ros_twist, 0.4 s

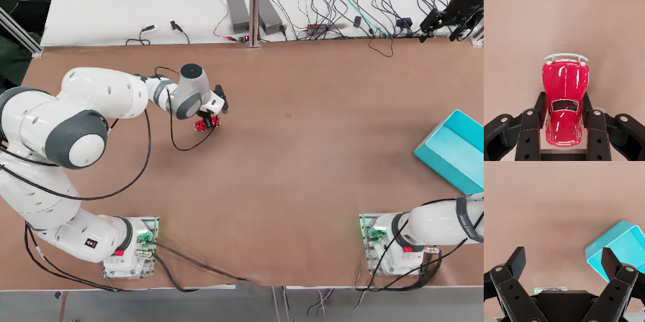R 563 -573 405, -5 -4 -100, 0 -100 4, 87. L 479 214 56, 1 0 -100, -95 -31 -1, 41. Camera -61 46 1030, 34 2 -94, -2 -100 -3

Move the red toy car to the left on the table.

right_twist: {linear: {x: 0.000, y: 0.000, z: 0.000}, angular: {x: 0.00, y: 0.00, z: 0.00}}
right_gripper: {position: 0.087}
left_twist: {linear: {x: -0.017, y: -0.138, z: -0.001}, angular: {x: 0.01, y: 0.01, z: 0.19}}
left_gripper: {position: 0.001}
